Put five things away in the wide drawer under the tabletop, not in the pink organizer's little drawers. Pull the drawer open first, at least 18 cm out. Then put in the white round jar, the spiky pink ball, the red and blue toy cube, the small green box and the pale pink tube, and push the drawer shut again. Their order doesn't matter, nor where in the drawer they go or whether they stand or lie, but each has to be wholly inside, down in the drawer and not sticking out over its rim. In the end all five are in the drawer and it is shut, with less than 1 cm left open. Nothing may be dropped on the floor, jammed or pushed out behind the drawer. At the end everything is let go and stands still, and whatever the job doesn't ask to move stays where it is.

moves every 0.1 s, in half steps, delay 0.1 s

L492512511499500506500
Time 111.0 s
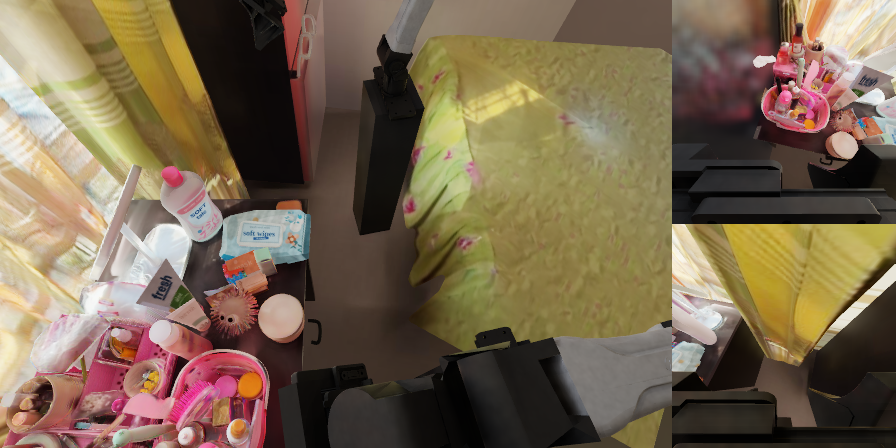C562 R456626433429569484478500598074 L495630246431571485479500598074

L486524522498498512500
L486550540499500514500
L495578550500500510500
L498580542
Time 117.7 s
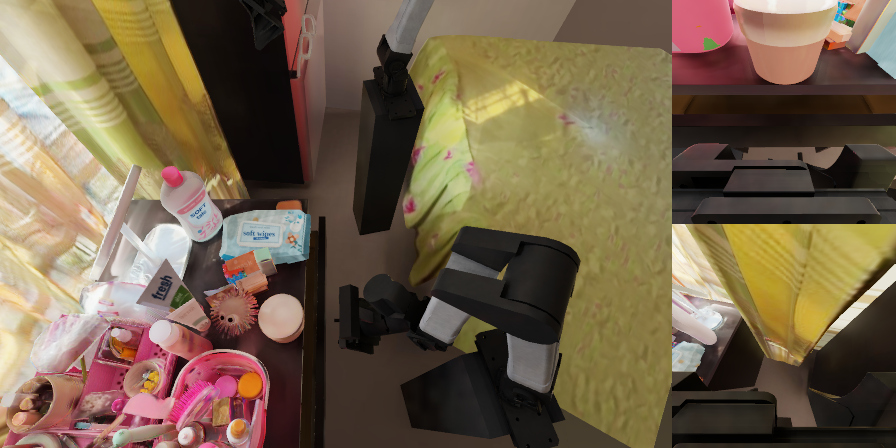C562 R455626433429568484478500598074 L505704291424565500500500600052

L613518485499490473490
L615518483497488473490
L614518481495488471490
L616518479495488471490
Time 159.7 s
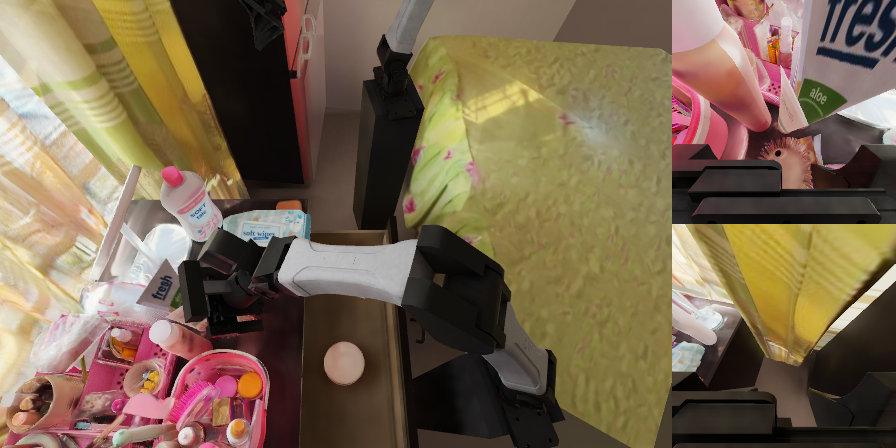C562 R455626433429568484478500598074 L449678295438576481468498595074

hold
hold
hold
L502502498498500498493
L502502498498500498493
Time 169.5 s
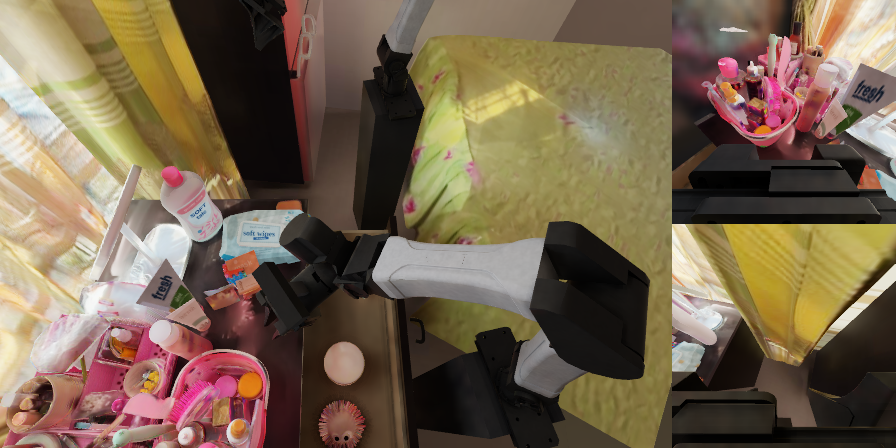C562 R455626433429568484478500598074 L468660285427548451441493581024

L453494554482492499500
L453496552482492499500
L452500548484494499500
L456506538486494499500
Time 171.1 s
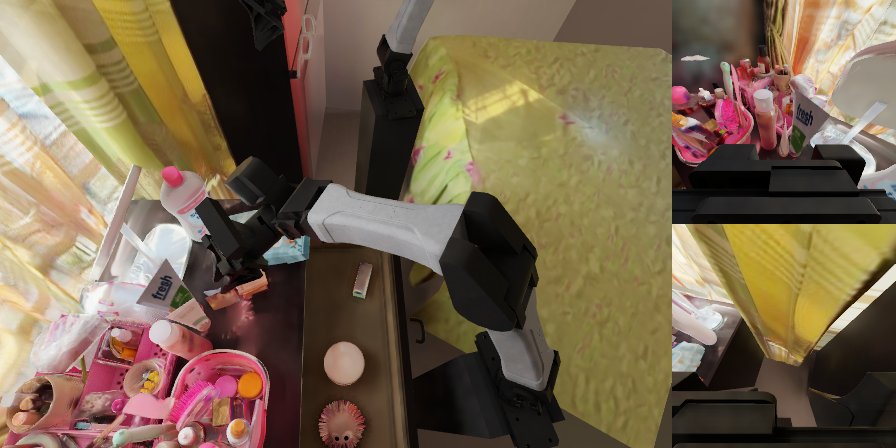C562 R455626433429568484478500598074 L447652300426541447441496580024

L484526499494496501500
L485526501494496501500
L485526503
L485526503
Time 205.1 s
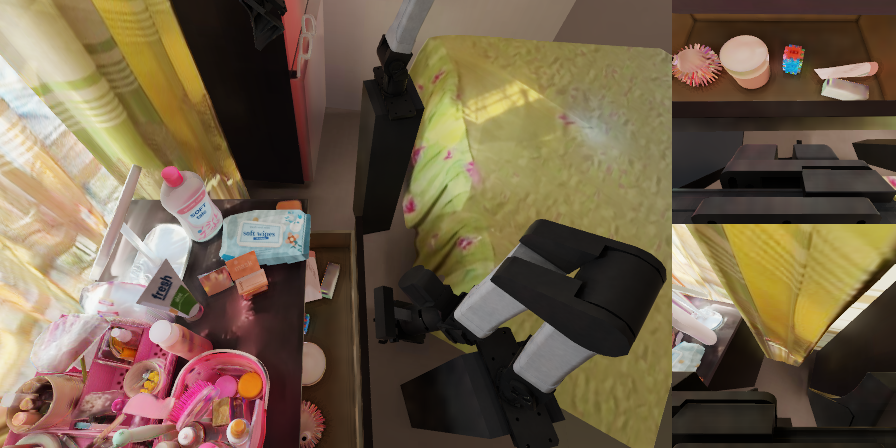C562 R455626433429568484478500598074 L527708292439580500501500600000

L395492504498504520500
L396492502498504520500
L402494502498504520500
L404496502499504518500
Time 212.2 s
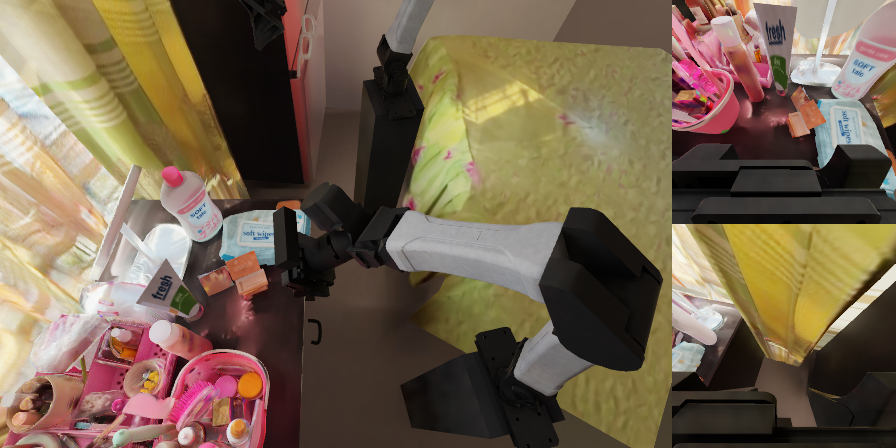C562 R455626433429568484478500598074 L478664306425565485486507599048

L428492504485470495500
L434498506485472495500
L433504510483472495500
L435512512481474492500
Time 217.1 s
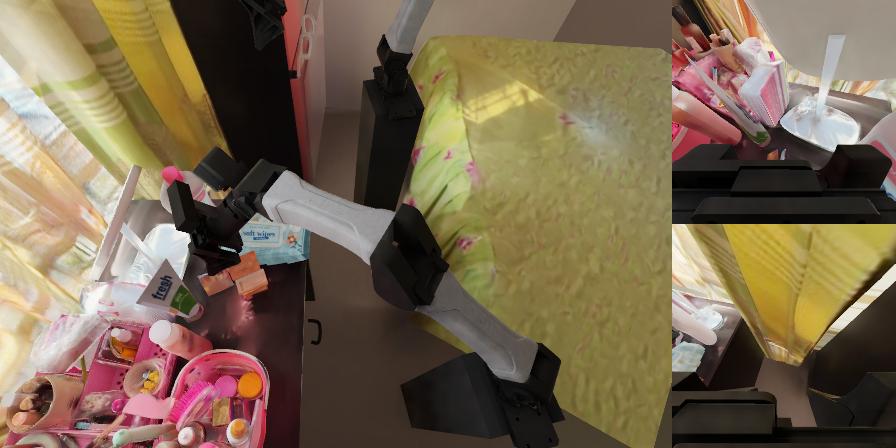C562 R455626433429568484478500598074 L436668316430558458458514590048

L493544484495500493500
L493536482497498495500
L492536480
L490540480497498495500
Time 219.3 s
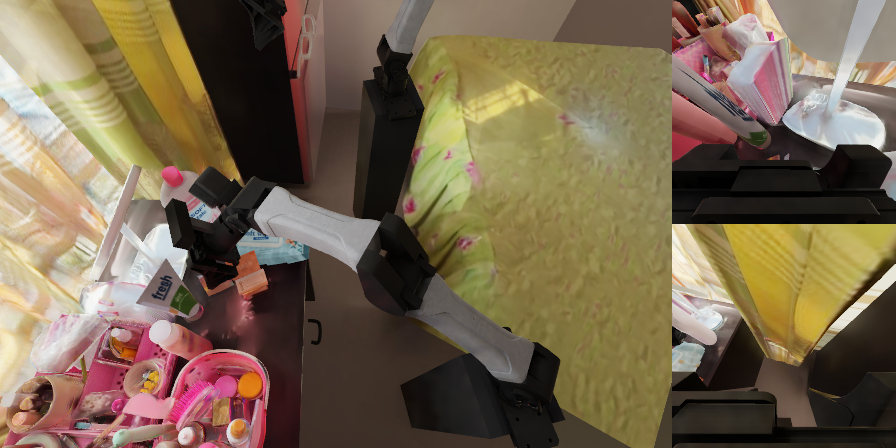C562 R455626433429568484478500598074 L434676313432559456458517589048

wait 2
L500496500500500500495
L500496500500500500495
L500496502500500500490
L500496500500500500490
L500496500500500500490
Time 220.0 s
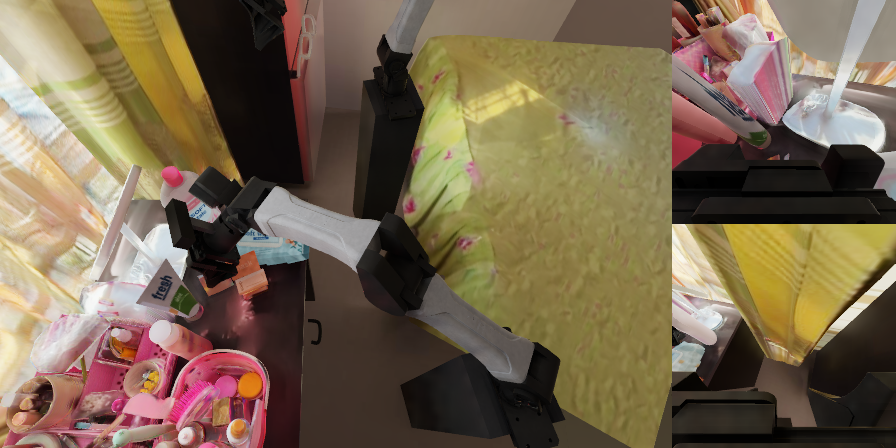C562 R455626433429568484478500598074 L434676313432559456458517589027

L500498500500500500490
L500498502500500500490
L500496500500500500490
L500496500500500500494
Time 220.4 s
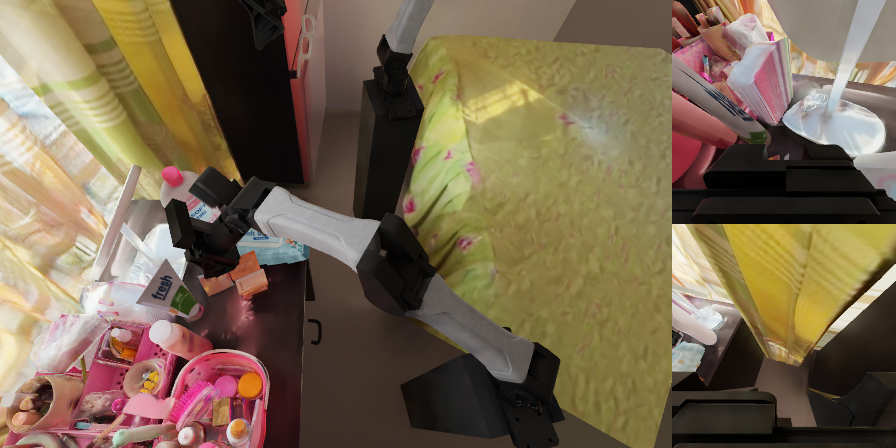C562 R455626433429568484478500598074 L434676313432559456458517589018

L502498500500500500491
L502498500500500500496
L502498500500500500495
hold
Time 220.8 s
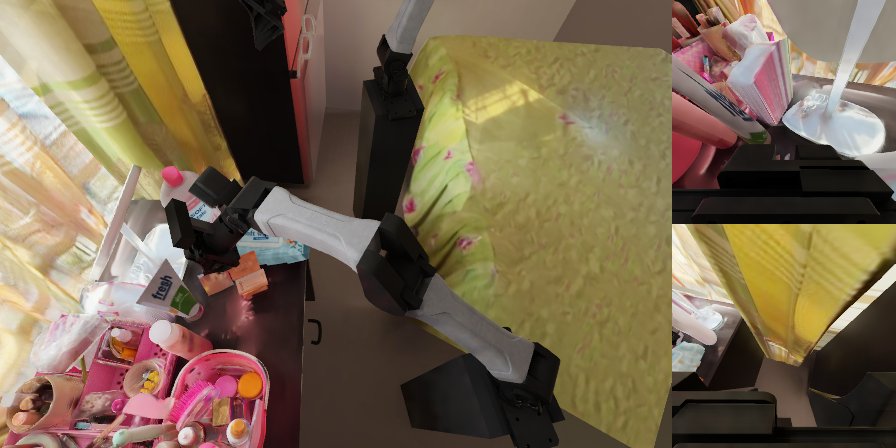C562 R455626433429568484478500598074 L434676313432559456458517589002

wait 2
L496478501501504504505
L489458502505506507500
L489446496508512512500
L490434488511514516500
L499432471513516517500
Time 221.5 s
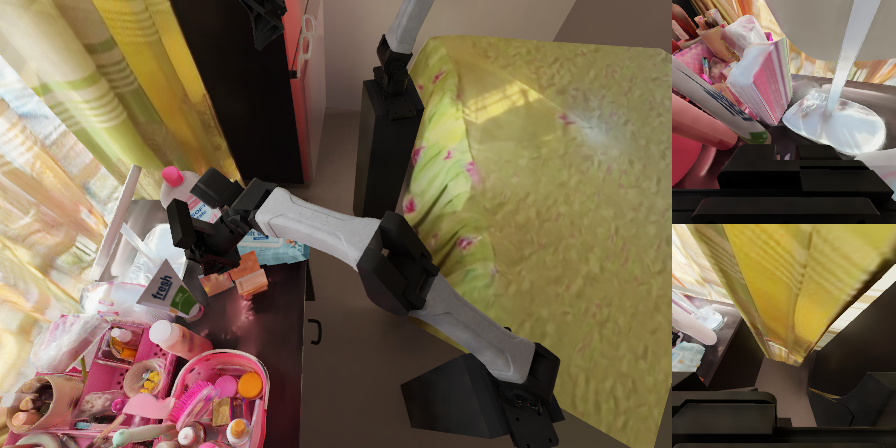C562 R455626433429568484478500598074 L436676311432559458461520590002

L497434463516516521500
L485432475518512524500
L481438484516510523500
L479446494516508521500
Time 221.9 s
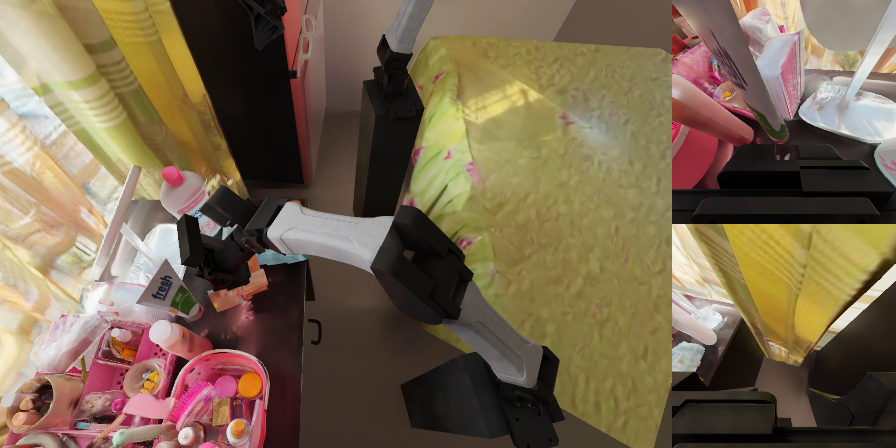C562 R455626433429568484478500598074 L439675303430560461465518592002

L488454498513508517500
L487460502511506514500
L481462503511504514500
L483468503510502512500
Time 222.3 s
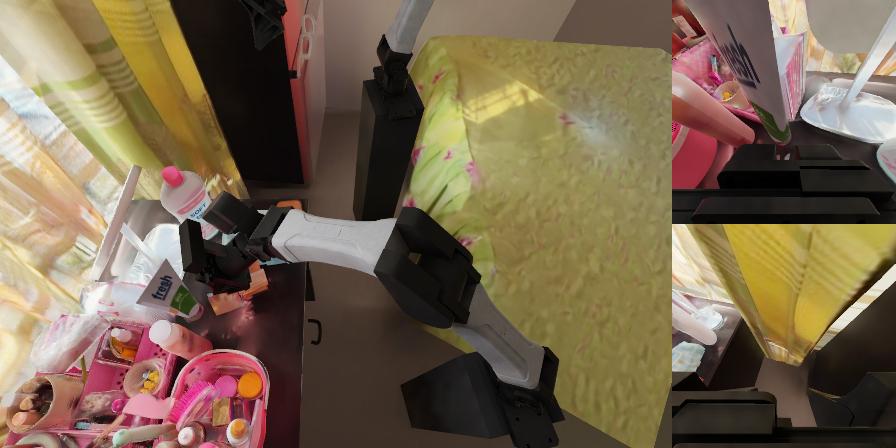C562 R455626433429568484478500598074 L440676303428559463466517593002

L485468503510502512500
L485474503510502510500
L485480503508502510500
L485486503509502508500
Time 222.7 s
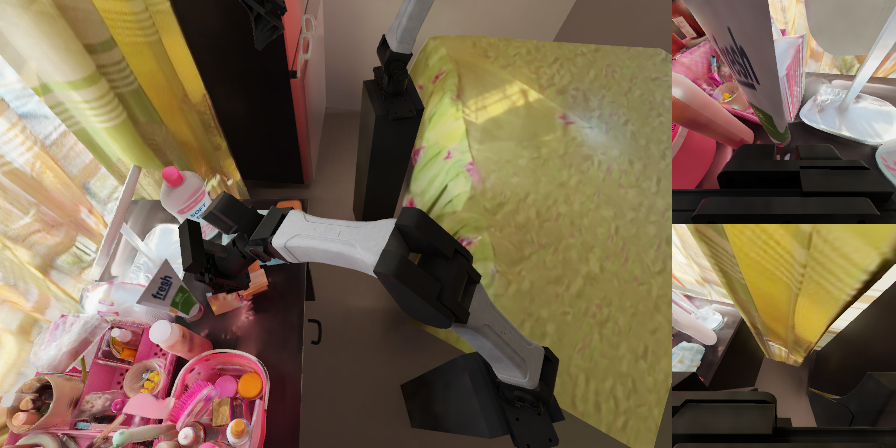C562 R455626433429568484478500598074 L439676303428559463466516593002

L487490502509502508500
L487490502509502508500
L487490502509502508500
L487490502507502507500
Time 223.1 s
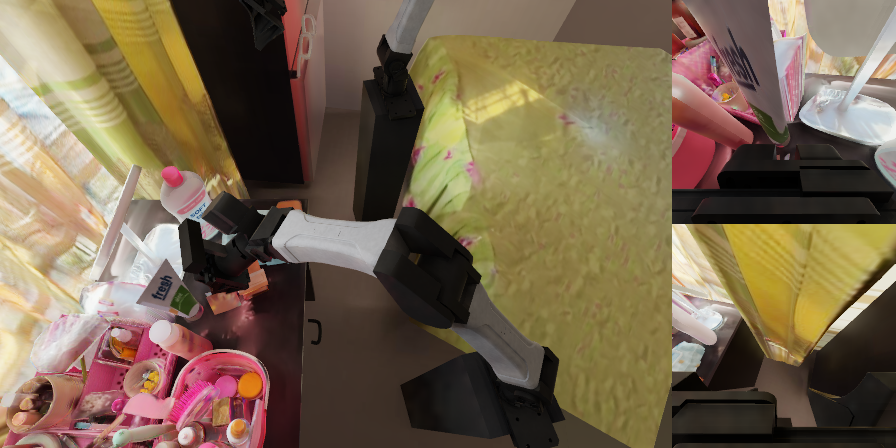C562 R455626433429568484478500598074 L439676303427558464466516593002

L489490502507502505500
L490490500507502505500
L492490500507502505500
L494490501506502503500
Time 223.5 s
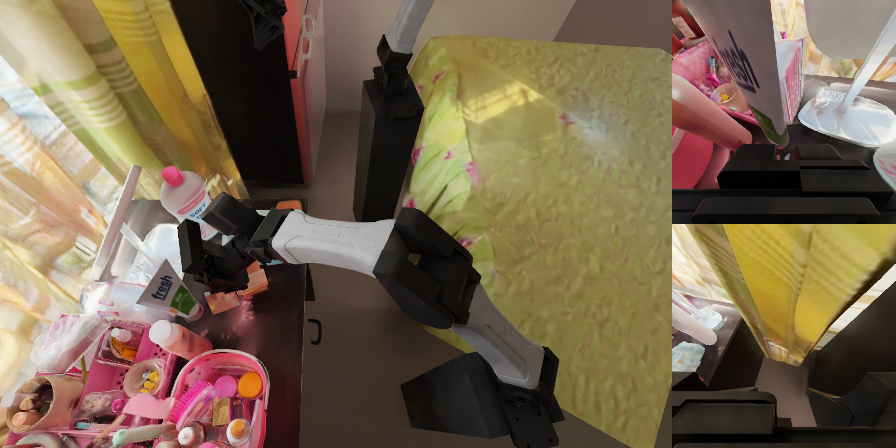C562 R455626433429568484478500598074 L438676303426557464466514593002

L498490502
L500490500
L502490500
L502490500
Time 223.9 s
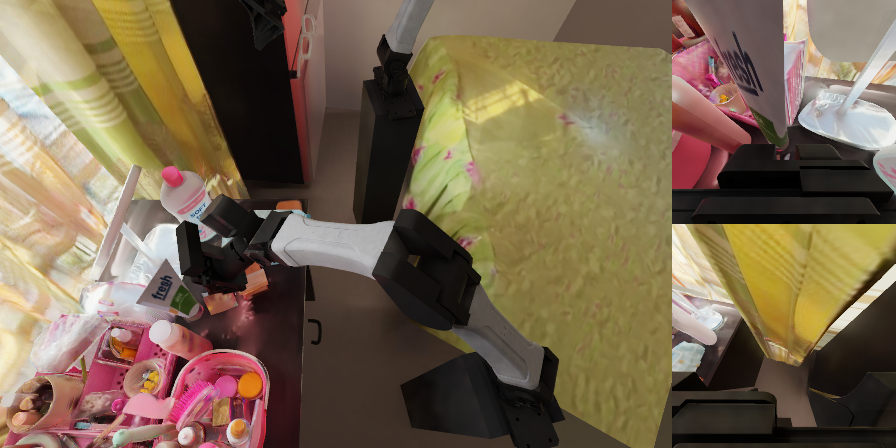C562 R455626433429568484478500598074 L437676303426558466466512593002

L502492500
L502492500
L502492500
L502492500
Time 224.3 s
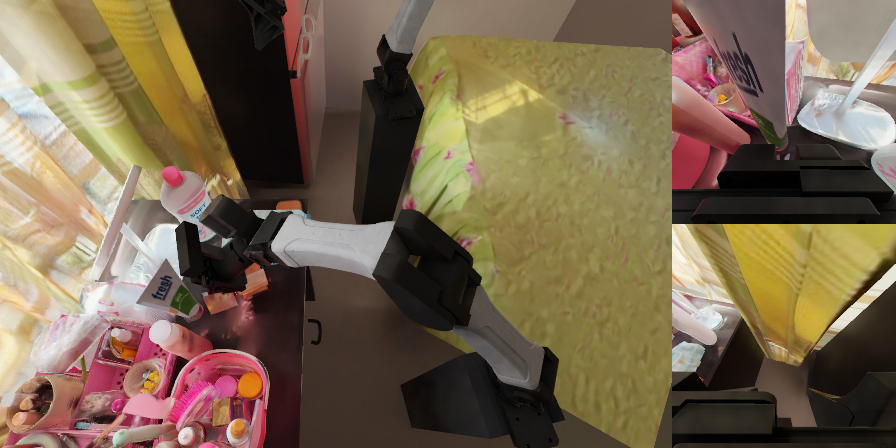C562 R455626433429568484478500598074 L437676303426558467467511594002

L502494500
L502494500
L502496500
hold
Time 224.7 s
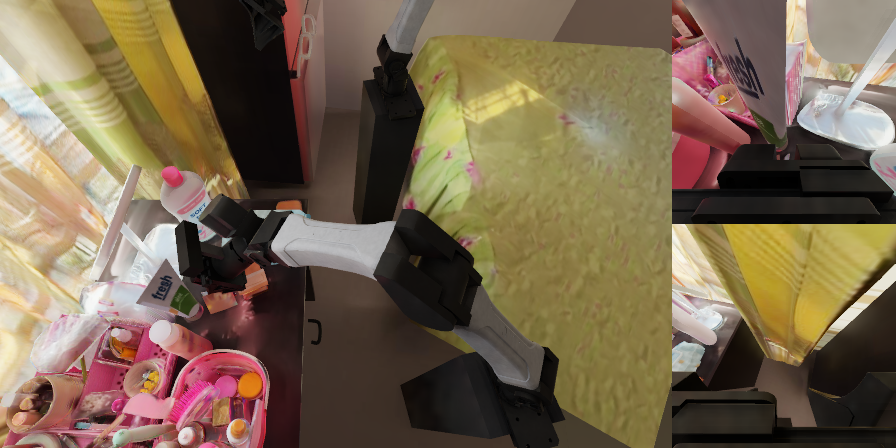C562 R455626433429568484478500598074 L437675303425558467467511594002

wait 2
L502498498498498500536
L502498500498498500536
L500498500500498502526
L498496500
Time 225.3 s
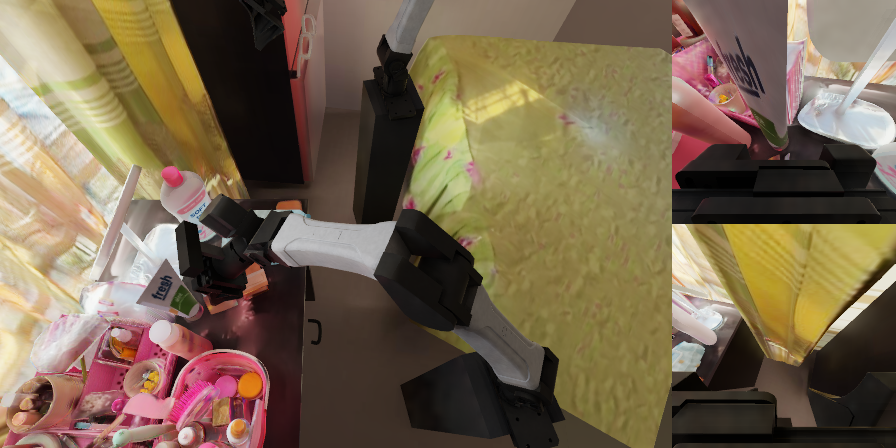C562 R455626433429568484478500598074 L438676303426558467467512594037

L496496497
L496496497
L498496498
L498496500
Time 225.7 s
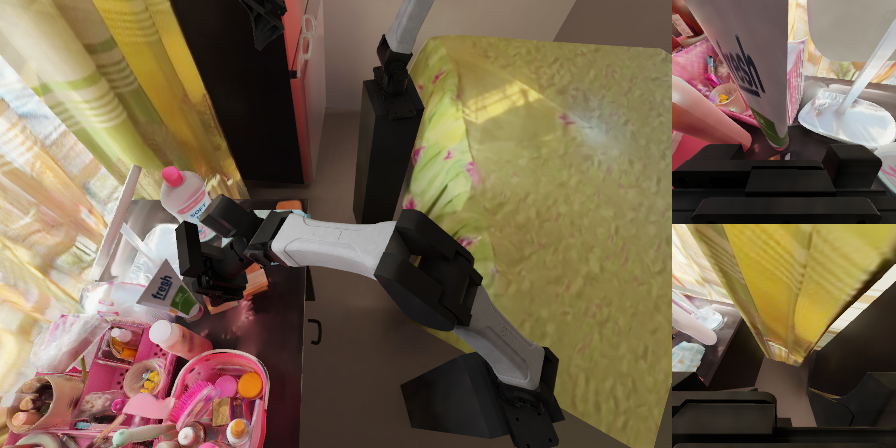C562 R455626433429568484478500598074 L438676303426558466467512594039

L498496500
hold
hold
hold
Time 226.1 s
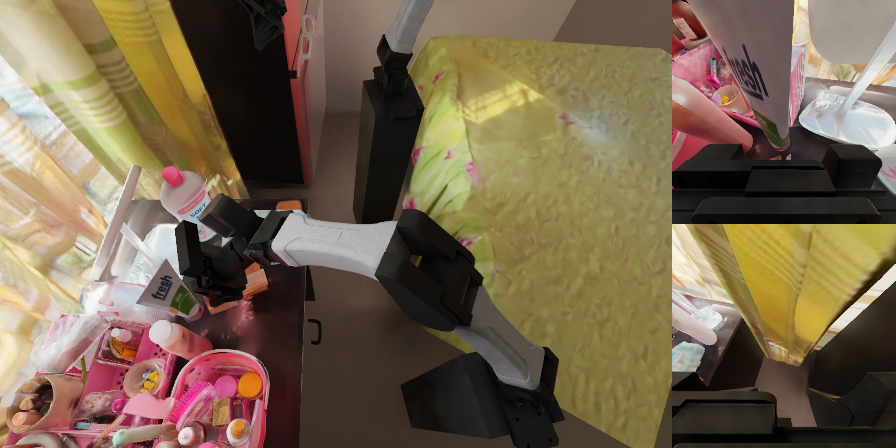C562 R455626433429568484478500598074 L438675302426558466466512593039

hold
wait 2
L495500503
L498500502
L498500502
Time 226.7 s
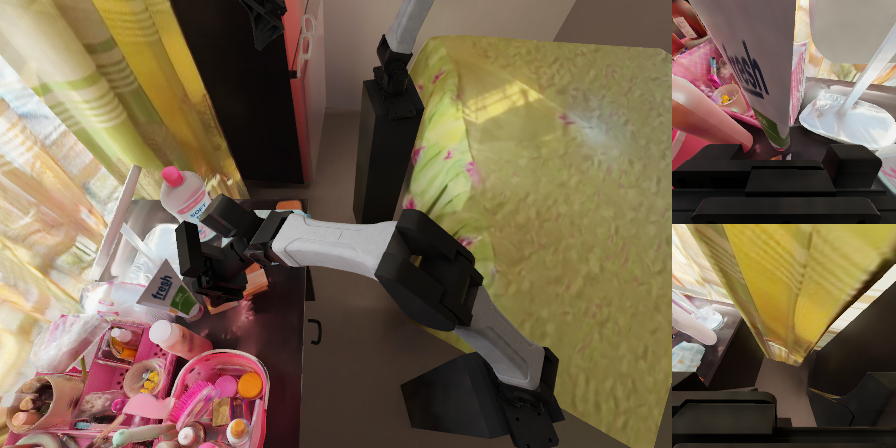C562 R455626433429568484478500598074 L438675302426558466466512593039

hold
hold
L509488504498500498500
L517474507497498495500
L536452513
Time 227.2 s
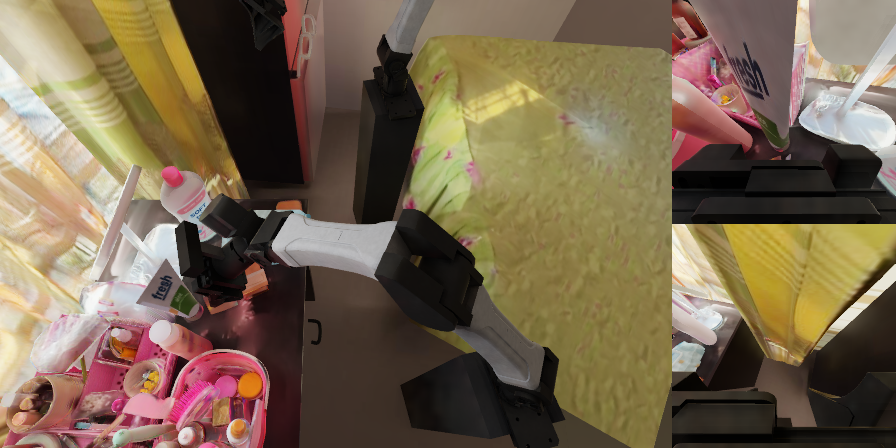C562 R455626433429568484478500598074 L437675302426557466466511593039

L555434523
L578420527
L597420525497498495500
L613436516494498489500
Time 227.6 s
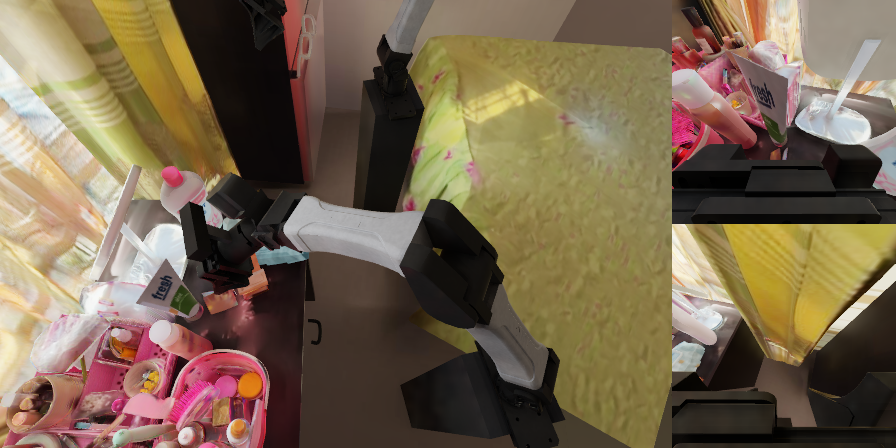C562 R455626433429568484478500598074 L445661308424555467465508593039

L617452508492496486500
L612460509492498486535
L608460512492502486535
L576478506492502488523
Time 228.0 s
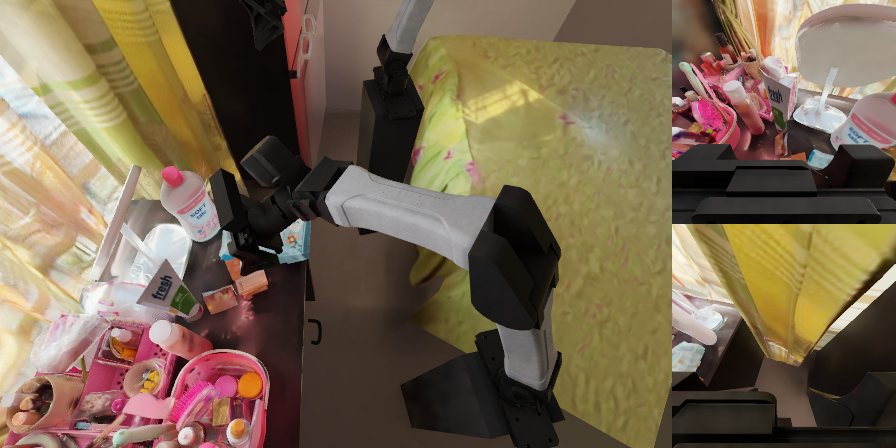C562 R455626433429568484478500598074 L458649312423555468465507594061

L547498497492500488500
L527520485490498486500
L520532481489498486500
L518532483489498486500
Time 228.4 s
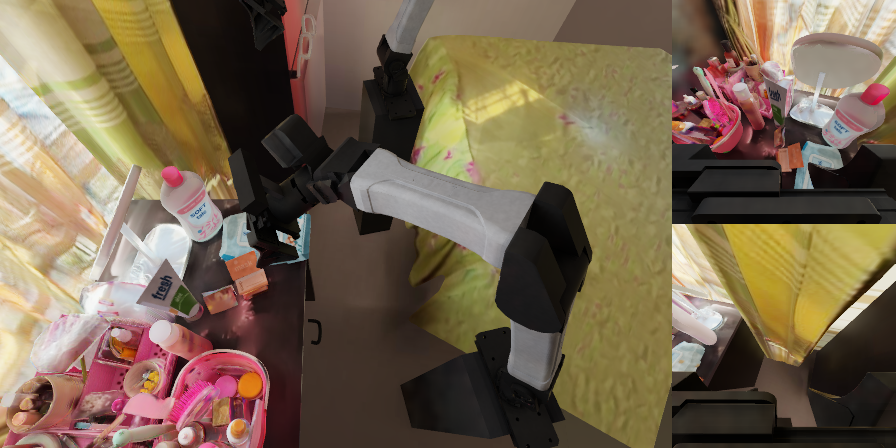C562 R455626433429568484478500598074 L463644315422554470467505594075

L517530485489498486500
L515526487490500488500
L508522491494500491500
L503518496495500495500
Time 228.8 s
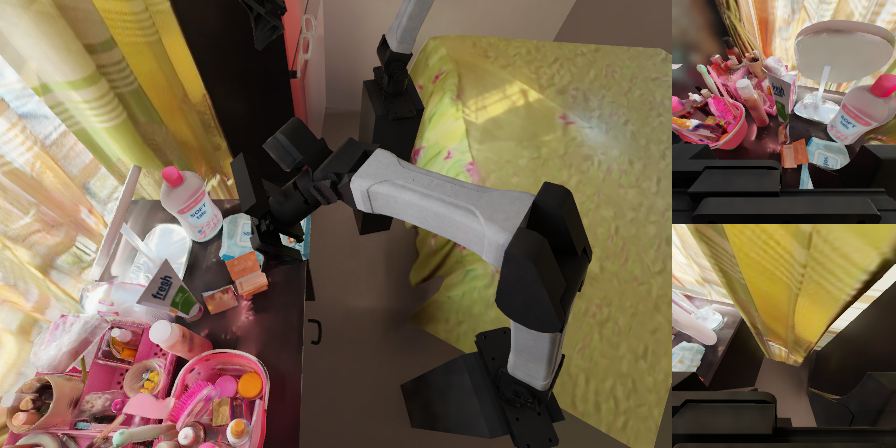C562 R455626433429568484478500598074 L466645313424557467467510594075

L500516498
L498514500
L498514502
L498514502
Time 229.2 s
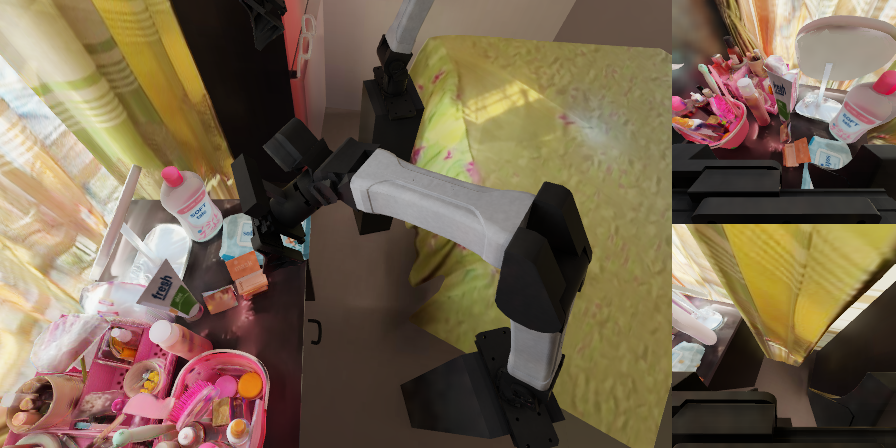C562 R455626433429568484478500598074 L466646312425557467466511594075

L498510502
L498504502
hold
hold
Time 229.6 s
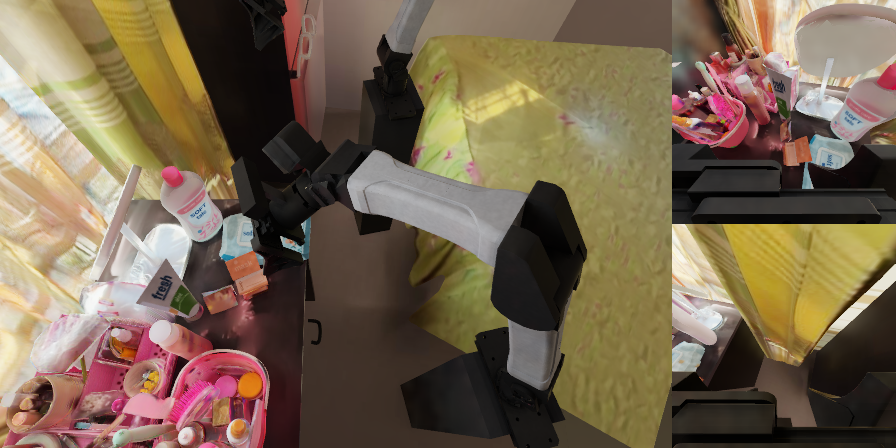C562 R455626433429568484478500598074 L466647312426557466467512593075

hold
hold
hold
hold
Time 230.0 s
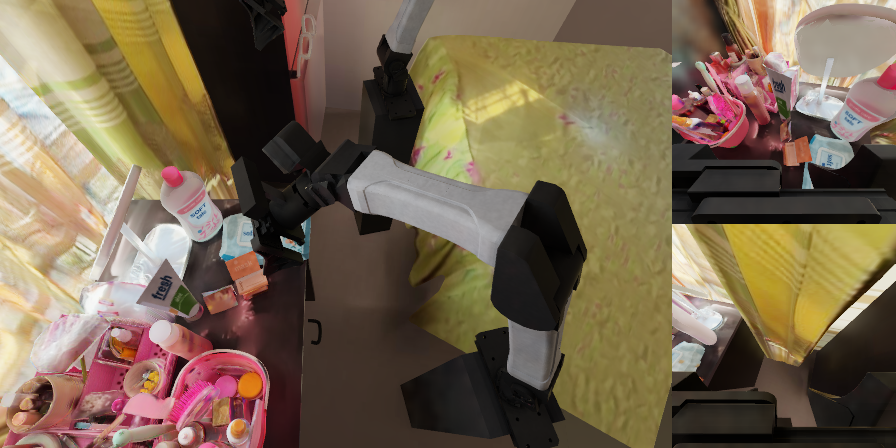C562 R455626433429568484478500598074 L466647312426557466467512593075

hold
hold
hold
hold
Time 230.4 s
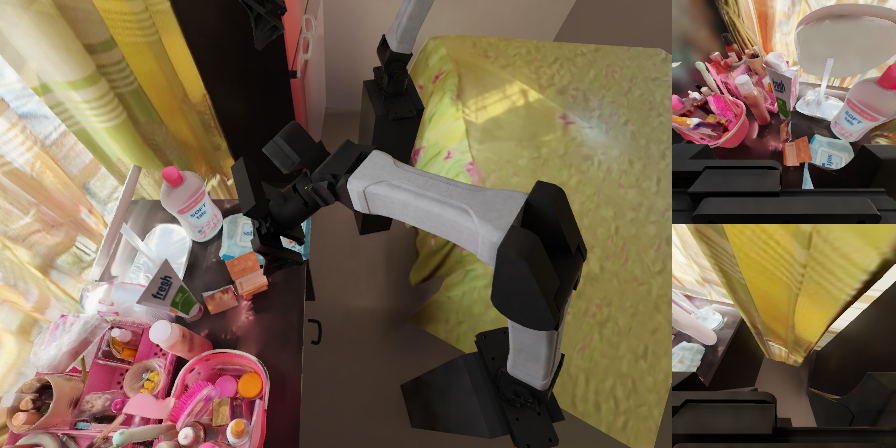C562 R455626433429568484478500598074 L466647312426557466467512593075

hold
hold
hold
hold
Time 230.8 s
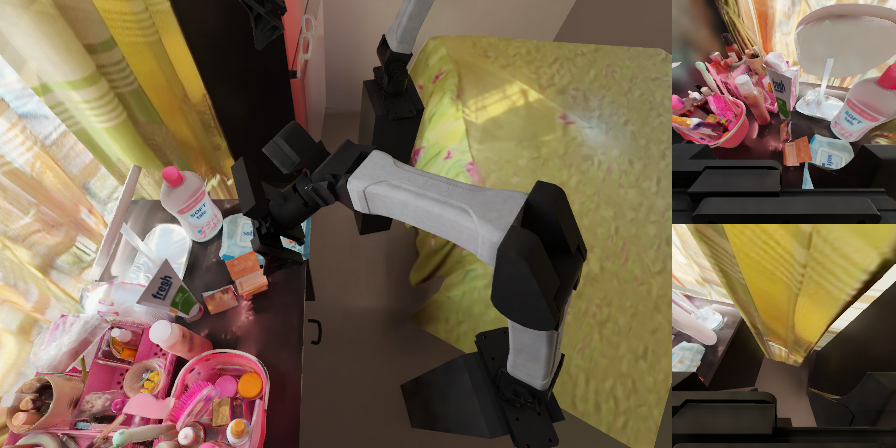C562 R455626433429568484478500598074 L466647312426557466467512593075

done
